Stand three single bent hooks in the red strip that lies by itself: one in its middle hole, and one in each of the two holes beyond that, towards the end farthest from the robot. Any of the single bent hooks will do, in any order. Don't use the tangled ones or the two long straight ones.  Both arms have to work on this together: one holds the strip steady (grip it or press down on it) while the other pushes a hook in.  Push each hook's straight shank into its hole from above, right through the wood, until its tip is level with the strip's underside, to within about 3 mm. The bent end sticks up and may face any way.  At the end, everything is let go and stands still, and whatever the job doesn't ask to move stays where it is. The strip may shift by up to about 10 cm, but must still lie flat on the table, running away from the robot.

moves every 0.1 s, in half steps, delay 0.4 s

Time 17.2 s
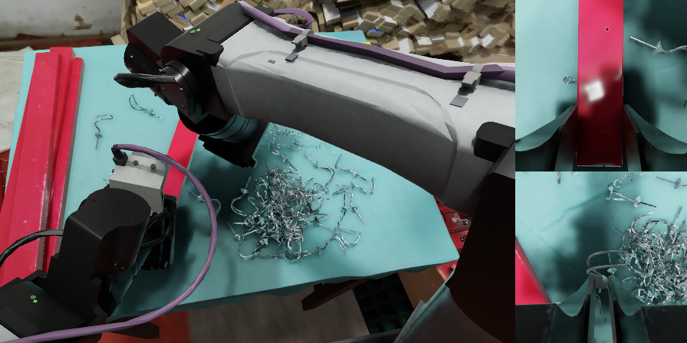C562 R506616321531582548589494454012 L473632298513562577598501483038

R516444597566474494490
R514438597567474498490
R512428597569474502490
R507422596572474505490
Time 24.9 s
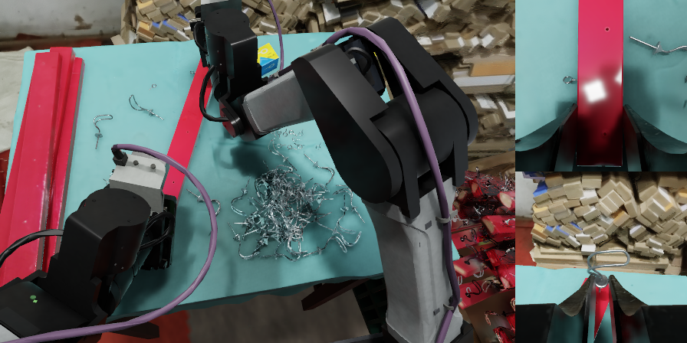C562 R490618385480512597597490521012 L473632298513562577598501483038

hold
hold
hold
hold
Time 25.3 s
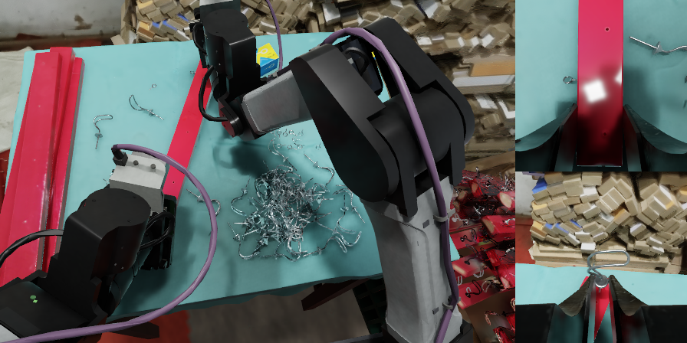C562 R489618385480511597597490521012 L473632298513562577598501483038

R504502497498500502490
R505504495
R507510493496500501490
R508516490
R508524490494500501490
R508532490492500499490
R508536490492500499490
R506542491491500498490
R507540493491500498490
R507536493492500499490
R507528495494500499490
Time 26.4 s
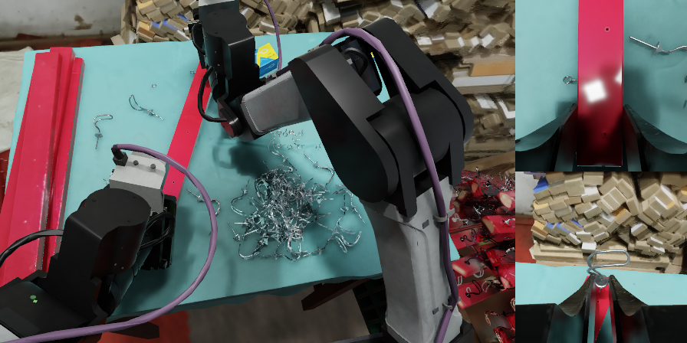C562 R489618385479512597597490522012 L473632298513562577598501483038

R505526495
R504526497
R504526497
R502524500
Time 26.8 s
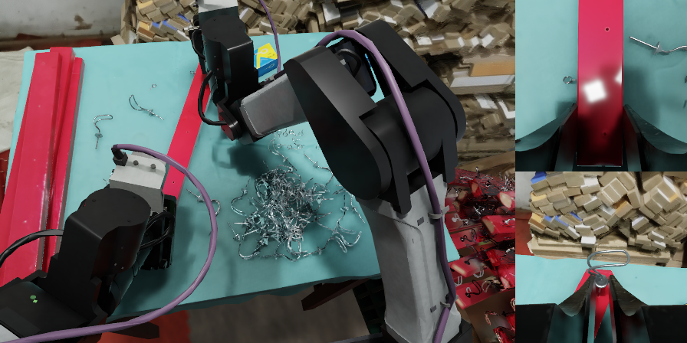C562 R489621385480514597597489522012 L473632298513562577598501483038

R500520502
R500522502496500501490
R502526502
R502522500
